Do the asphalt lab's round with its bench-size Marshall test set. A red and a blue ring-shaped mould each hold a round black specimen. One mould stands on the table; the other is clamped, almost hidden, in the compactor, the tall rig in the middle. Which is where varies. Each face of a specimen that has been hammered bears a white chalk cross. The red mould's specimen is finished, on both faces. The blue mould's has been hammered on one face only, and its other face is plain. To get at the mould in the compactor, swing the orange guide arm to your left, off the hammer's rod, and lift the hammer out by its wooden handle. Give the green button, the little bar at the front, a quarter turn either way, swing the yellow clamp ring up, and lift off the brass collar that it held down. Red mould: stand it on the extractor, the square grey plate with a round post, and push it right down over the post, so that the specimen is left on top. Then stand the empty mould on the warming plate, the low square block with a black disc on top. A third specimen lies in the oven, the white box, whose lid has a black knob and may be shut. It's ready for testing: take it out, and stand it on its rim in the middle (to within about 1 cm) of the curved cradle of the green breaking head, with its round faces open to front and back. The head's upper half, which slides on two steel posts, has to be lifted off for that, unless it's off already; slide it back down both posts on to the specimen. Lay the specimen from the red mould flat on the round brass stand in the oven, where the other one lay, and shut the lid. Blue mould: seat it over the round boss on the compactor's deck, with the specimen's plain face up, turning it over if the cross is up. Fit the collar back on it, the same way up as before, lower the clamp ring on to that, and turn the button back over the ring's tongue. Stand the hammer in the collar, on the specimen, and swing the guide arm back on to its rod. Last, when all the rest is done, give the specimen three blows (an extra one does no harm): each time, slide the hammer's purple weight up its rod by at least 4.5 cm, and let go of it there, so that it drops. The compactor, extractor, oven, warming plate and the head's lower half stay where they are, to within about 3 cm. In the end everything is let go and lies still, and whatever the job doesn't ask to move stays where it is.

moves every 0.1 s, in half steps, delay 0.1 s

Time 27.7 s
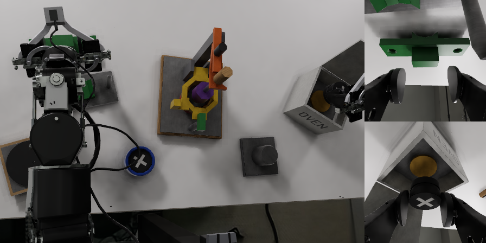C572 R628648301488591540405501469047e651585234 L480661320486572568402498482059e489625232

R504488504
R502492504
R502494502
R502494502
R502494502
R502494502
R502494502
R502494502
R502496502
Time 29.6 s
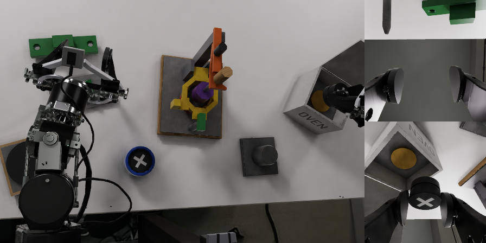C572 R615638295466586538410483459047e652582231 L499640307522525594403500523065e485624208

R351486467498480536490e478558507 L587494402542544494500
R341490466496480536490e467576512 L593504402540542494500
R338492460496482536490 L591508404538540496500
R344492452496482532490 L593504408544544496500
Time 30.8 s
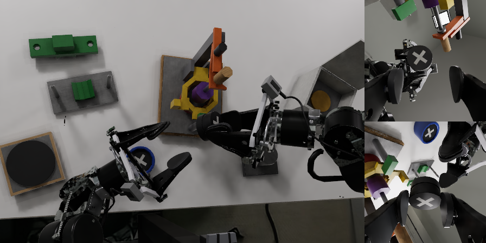C572 R545630274423560521441444441047e629612238 L536636269578464551438463569065e486623200

R474496491e470524493 L506498500
R482496493 L504498500
R488498493 L506498500
R494500496 L506498500
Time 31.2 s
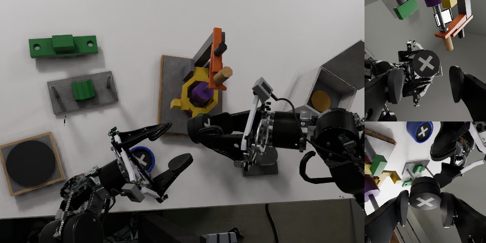C572 R542629273422559520443444441047e626615238 L536636269578464551438463569065e486623200

R496500496 L506498500
R496500498 L504498500
R496500498 L504498500
R496500498 L504498500
R496500498 L504498500
R496500498 L504498500
R496500498 L504498500
R496500498
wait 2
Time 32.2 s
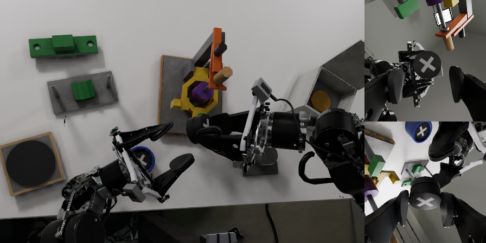C572 R542629273421559520443443441047e626615238 L536636269578463550438463569065e486624200

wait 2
L513486513
L525472523500496500500
L533472522
L531482514500500500500
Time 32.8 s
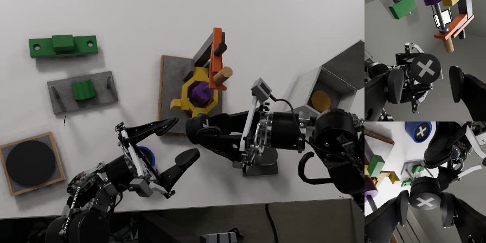C572 R542629273421559520443443441047e625615238 L540633272577464552437463568065e488624201

L523490511
Re492508492 L516492509
Re492508492 L508496504500500500466
L504498502500500500466
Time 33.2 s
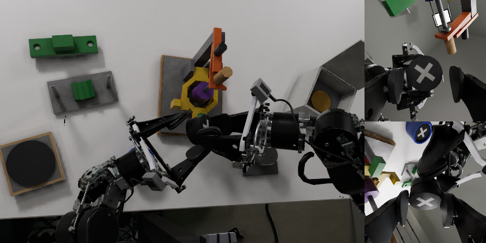C572 R542630273422559520442443441047e625616237 L543631274577464552437463569053e489625201

L502498500500500500478
L502500500500500500484
L502500500500500500484
L502500500500500500484
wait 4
R500500500500500502519
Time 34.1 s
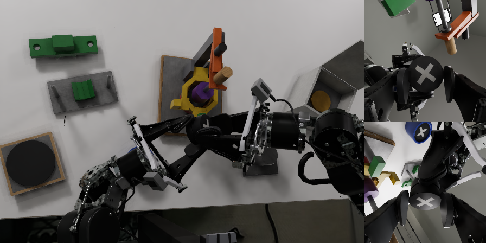C572 R542629273422559520442443441047e624616237 L543631274577464552437463568047e490626201

R500500500500500502519
R500502500500500500514
R502502500
hold
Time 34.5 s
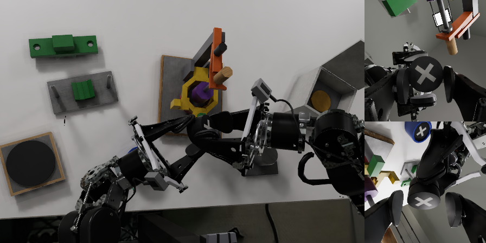C572 R542629273421558520443443440064e625616236 L544631273578464552437463569047e490626201

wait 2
R522488495
R545472490
R550474492
R544484494
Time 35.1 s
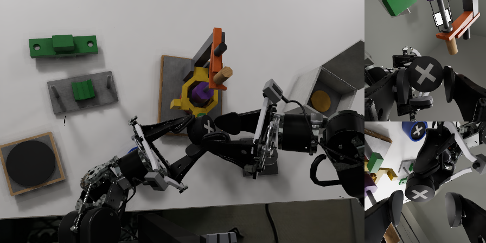C572 R546624272420557520445442440064e628614235 L544631273578464552437463569047e490626201

R530490495e511498485
R522492495e501504484
R510496496
R504500496
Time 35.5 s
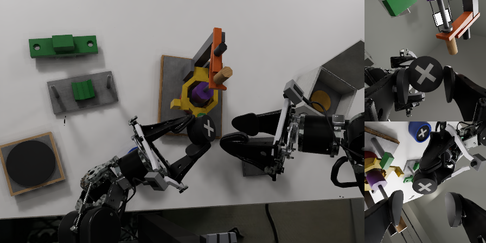C572 R551622271421558520443443440064e630613233 L544631273578464552437463569047e490626201

hold
hold
hold
R517508511512496495500 L470504495486488501490
R535516524528494491500 L440508491472474503490
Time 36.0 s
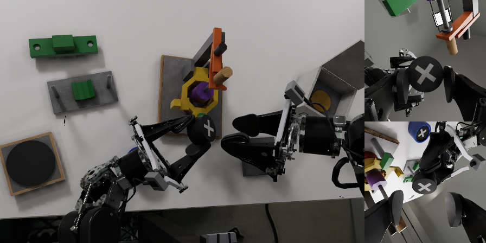C572 R551622271420557519445445437064e632612232 L543631274576466555435465568047e489624198

R560522541549490488500 L405522485454456504490
R576524546561486485500 L389534487442446505490
R576524542557488485500 L386548500438440503490
R566522535549488486500 L391558517440438499490
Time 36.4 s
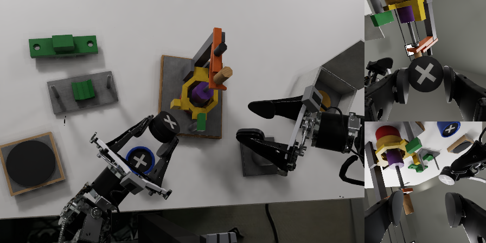C572 R562625279421551534450479416064e637609227 L522637275551494586415485550047e489619186

R547518522533492490500 L396562539442434497490
R533514516518496493500 L403562553446434495490
R520510507512496497500 L409550568450432494490
R518510507510498496500e520476497 L412536582454432494490
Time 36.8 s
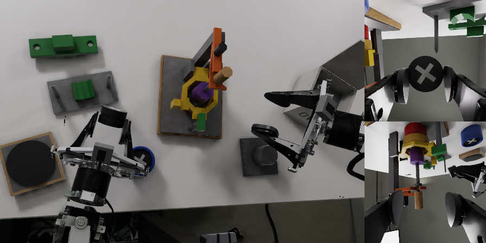C572 R568627282421548538455497411064e640606223 L501653283507535593400498508047e495621186

R512508503e524470505 L434520581466442496490
R510510500 L450516578474452499490
R506504504 L477520553486472497490
R504500504 L496526534498488496490
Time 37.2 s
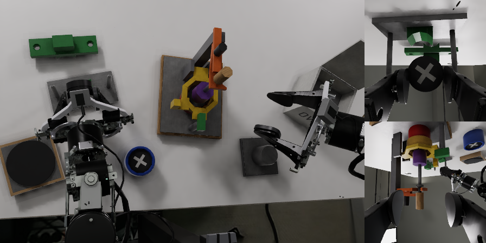C572 R570628282421548539456499410064e643603223 L490657296477553581403497475047e501629199

R504502502e517476511 L505528512
Re519472513 L504526502
R506504502 L504512502
R504500504 L504504502
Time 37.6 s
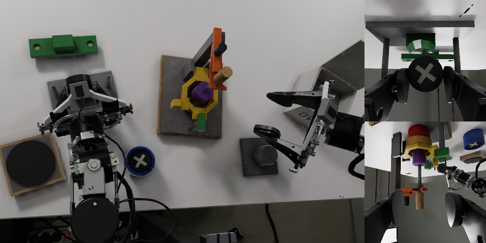C572 R570628282421548539456499410064e644600224 L490661297477554581404498473047e503630203

R504500504 L504500502
R504502502 L504500502
L504500502
L504502500
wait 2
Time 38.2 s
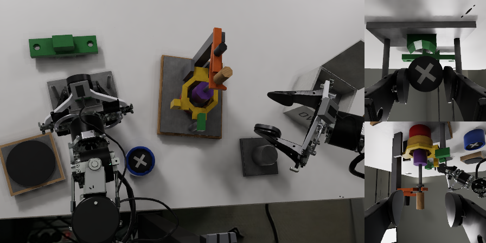C572 R570628282421548539456500410064e645600224 L490661298477554581404498474047e504630203

hold
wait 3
L506506500
L512510501498500498490
L510514500
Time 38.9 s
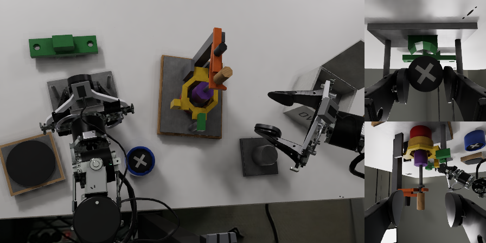C572 R570628282422548539455500411064e645600224 L492663297477554581404499474047e504630203

L502514502
L498514504
L498514504
L500510504e488498503
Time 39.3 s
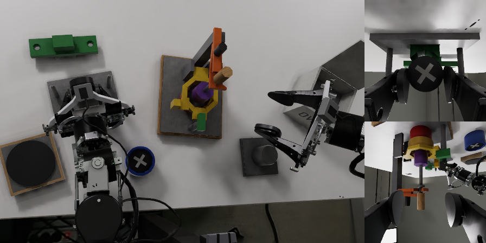C572 R570628283422548539455500411064e645600224 L491666297477554581404498473047e504630203

L502506502e486498501
L500506500
L500512498
L500512498
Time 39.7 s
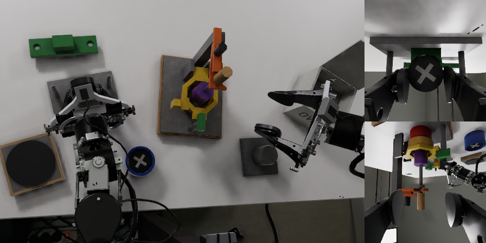C572 R570628283422548539455500411064e645600224 L491666298476553581404499473047e504630204

L502508498
L502508498
L502508496
L502508496
L502508496
L502508496
L502508496
L502508496
